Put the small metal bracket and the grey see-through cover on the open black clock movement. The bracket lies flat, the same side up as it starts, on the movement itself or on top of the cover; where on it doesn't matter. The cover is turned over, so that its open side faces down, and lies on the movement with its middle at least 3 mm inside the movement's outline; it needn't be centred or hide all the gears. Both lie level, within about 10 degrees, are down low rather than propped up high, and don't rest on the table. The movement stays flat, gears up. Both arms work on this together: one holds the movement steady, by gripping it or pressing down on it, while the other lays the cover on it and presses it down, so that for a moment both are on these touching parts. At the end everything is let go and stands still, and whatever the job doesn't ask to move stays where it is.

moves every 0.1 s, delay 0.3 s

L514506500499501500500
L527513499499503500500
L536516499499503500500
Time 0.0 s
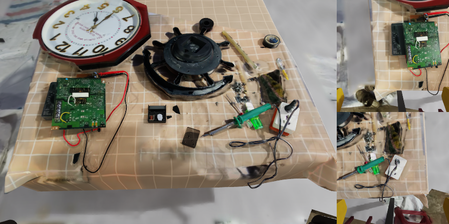C560 R584565311497590544600503502093 L406563310498588547600500504093

L537512499501502500495
L534508500504500501495
L532508501504499501500
L532509501503498501500
L533509503503498500500
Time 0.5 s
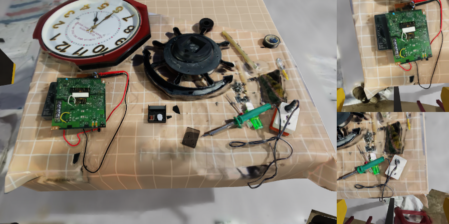C560 R584565311497590544600503502093 L418570309502591541600499495090

L532510503503498500500
L532512503503498500494
L533514503503498500494
L533514504502498500500
L534516505501498500500
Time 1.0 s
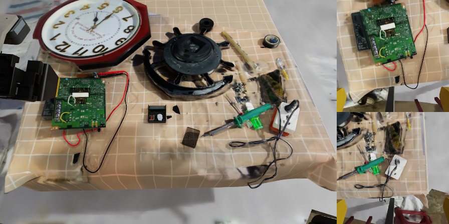C560 R584565311497590544600503502093 L434577307504592539599501489088

L535517507501498500500
L534517506501499500500
L535517505501499500495
L536517505501499500495
L535518505501499500500
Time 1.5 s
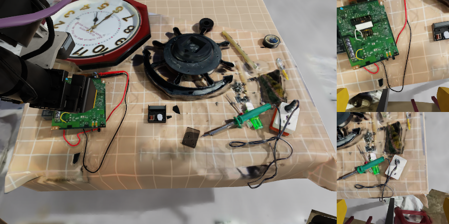C560 R584565311497590544600503502093 L449584307505592538599501485084

L535519505501499500500
L535520505501500500500
L535519504501500500500
L536520504501500500495
L538520504501500500495
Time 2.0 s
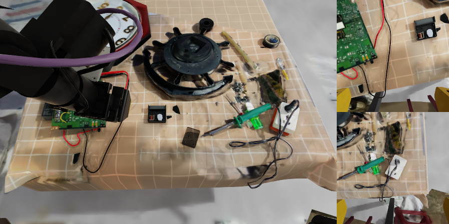C560 R584565311497590544600503502093 L464591306506593536598501480079

L537518505501500500500
L538516506501501500500
L540513507502501499500
L541510508503501498500
L541512507503501498495
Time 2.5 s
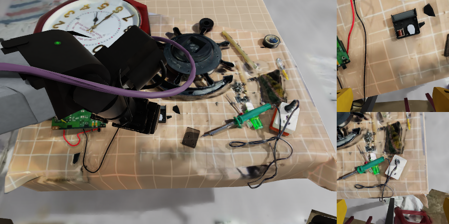C560 R584565311497590544600503502093 L478602305505595532597503476075

L541514507502502498495
L539515507502502498500
L540517507502502498500
L539518505501502498500
L538517505
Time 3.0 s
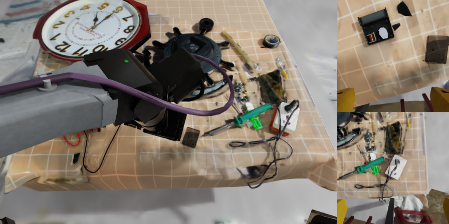C560 R584565311497590544600503502093 L493611305507595530596503471070

L528511504
L522510504501500498500
L518509504
L518511504
L517511503
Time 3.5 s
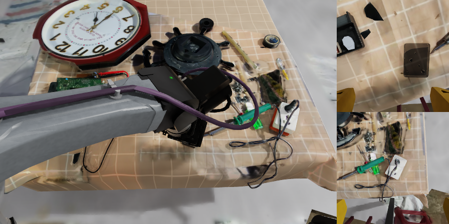C560 R584565311497590544600503502093 L505620305507596529595502468070

L516509502501500498500
L514506503
L514504503
L513505502
L513507502501500499500
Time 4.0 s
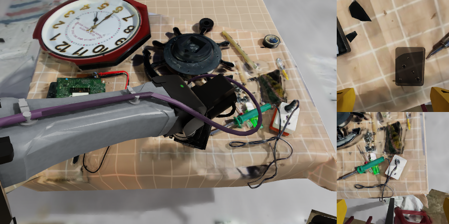C560 R584565311497590544600503502093 L508625305508596529594502467070

L512506502
L511503503
L509500503
L508498503
L508498502
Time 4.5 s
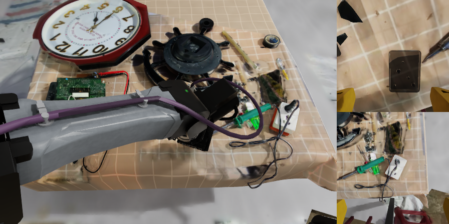C560 R584565311497590544600503502093 L510628305508595529594502467070

L507498502
L507498502
L505499501
L502500501
hold
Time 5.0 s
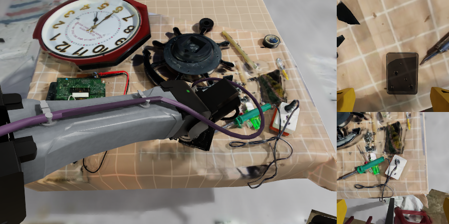C560 R584565311497590544600502502093 L511628306509595529594501467070

hold
hold
hold
L500505498
L502510495
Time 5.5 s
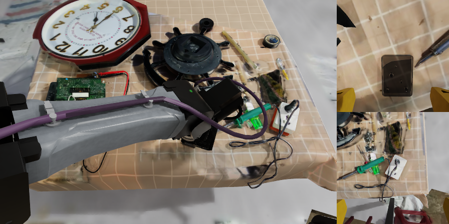C560 R584565311497590544600502502093 L512628306510595530594501467070

L503514494
L502516494500501500500
L499516495
L496514497
L495515497
L495516496
L494518495
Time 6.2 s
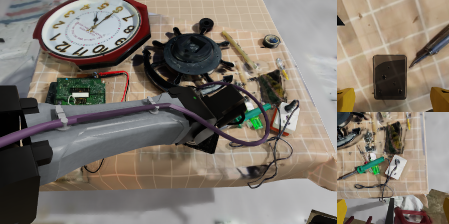C560 R584565311497590544600502502093 L514630305511595530594500467070

L494518495
L495515496
L495512496
L495510496
L494509496
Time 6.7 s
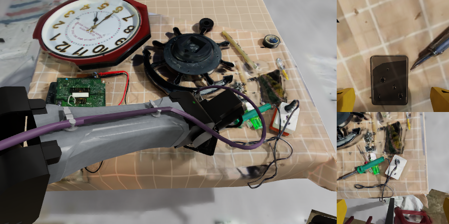C560 R584565311497590544600502502093 L514633305511595530594500467070

L494509496
L494509496
L494507496
L497504498
L499502499
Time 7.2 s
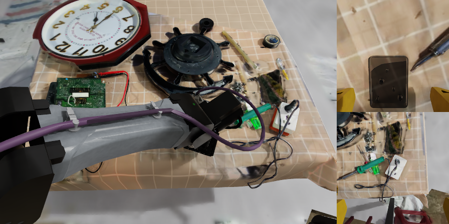C560 R584565311497590544600502502093 L514634304511595530594500467070

hold
hold
L499502500499500501500
L498506499
L498510499499500502500
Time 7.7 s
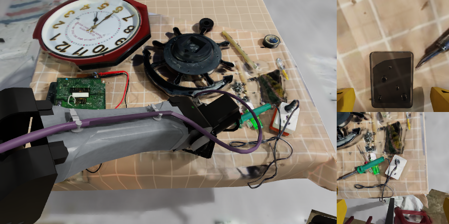C560 R584565311497590544600502502093 L513636304510595530594501467070

L498512499
L498511499
L498511499
L496510498498500503495
L495509498498501503495
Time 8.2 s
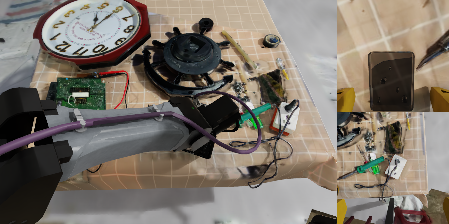C560 R584565311497590544600502502093 L513637304510595530594501467070

L494509498498500504492
L493509498498500504492
L493509498498500504492
L492509498497500504492
L492509498497500504492
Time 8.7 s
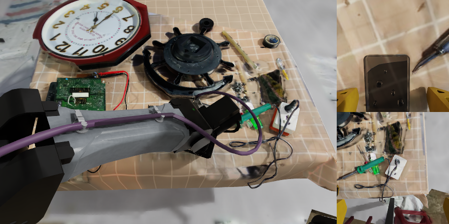C560 R584565311497590544600502502093 L515637304511595531594500466062

L492509497497500504492
L493509497497500504492
L493509496497501504492
L493508496497501504492
L493509496497500504492
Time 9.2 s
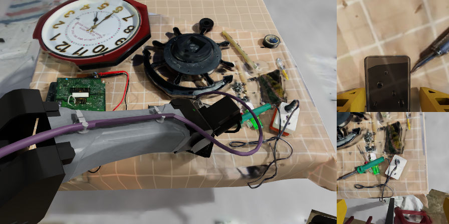C560 R584565311497590544600502502093 L515637304512594531594499466047

L492509496497500504492
L492509496497500504495
L492509496497500504495
L492509496497501504506
L492508496497500504500
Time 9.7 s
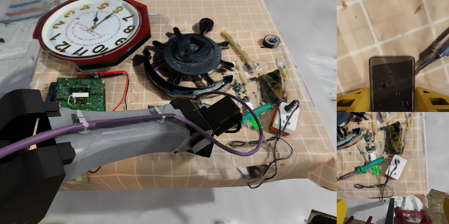C560 R584565311497590544600502502093 L515637304512594531594499466040

L492507496497500504500
L492506496497500504500
L500500500500500500500
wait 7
R488507505496502506500 L501490501501500498500
R477513510492504513500 L503480503502500496500
R467519515489506519500 L504470503503500494500
R461520515488507522500 L506461504505500492500
R458516513488509524500 L506453506508500485500
R456514512488509524500 L505445509512499478500
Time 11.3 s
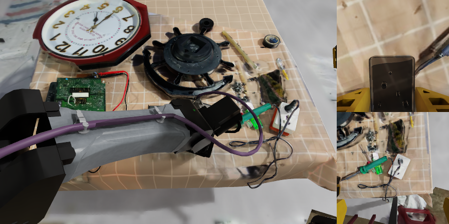C560 R582568313494591540600507499093 L515637304512594531594499466040

R455515513488509525500 L505441514515499472500
R455515514488509525500 L511438522518499467500
R455514514488509526500 L514439529519499465500
R454516514487509526500 L514441531519499464500
R453518513486509526500 L516441531519501464500
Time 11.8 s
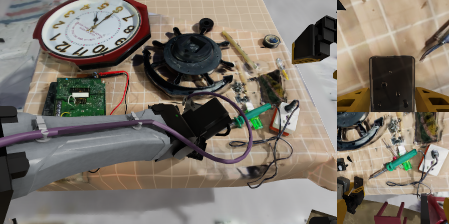C560 R568577319474593527594531487093 L511632303519591536594493467040

R453519513486508526500 L516439530520502463500
R453518512486508526500 L516436530521503462500
R453516513486508526500 L516433530522504462500
R452516512486508527500 L515430531523504461500
R463509508489506521500 L518433525520504468500
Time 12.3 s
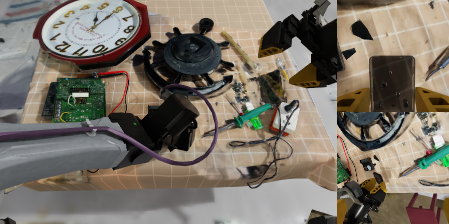C560 R554584325452586518581551471093 L506628310539578550592474470040

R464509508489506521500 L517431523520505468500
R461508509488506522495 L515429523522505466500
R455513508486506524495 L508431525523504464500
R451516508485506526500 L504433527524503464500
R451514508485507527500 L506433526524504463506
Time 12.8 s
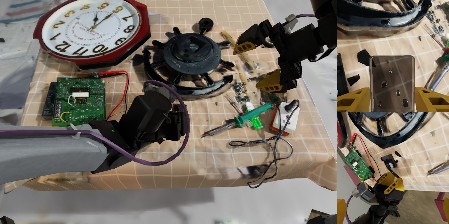C560 R541590330434574514564564457093 L505624318555559559583455467040

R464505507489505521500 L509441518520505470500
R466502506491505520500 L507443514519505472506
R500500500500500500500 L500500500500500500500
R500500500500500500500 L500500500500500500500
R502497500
